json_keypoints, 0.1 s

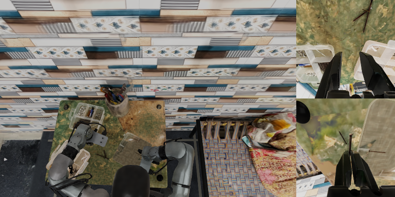R 209 -32 38, -3 0 -100, 32 95 -1, 2. L 278 252 113, -1 0 -100, -96 27 1, 29. Camera 29 -46 1142, 44 3 -90, 4 -100 -1
{"right": {"points": [211.7, -32.0, 157.8, 205.1, -42.7, 37.9, 212.3, -21.7, 37.7]}, "left": {"points": [278.5, 251.4, 233.0, 254.3, 258.4, 113.2, 301.2, 245.3, 112.9]}}

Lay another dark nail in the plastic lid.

{"right": {"points": [211.5, -10.6, 156.6, 208.1, -21.7, 36.8, 210.9, -1.9, 36.5]}, "left": {"points": [278.7, 251.3, 233.0, 254.9, 258.2, 113.2, 300.6, 245.3, 112.8]}}
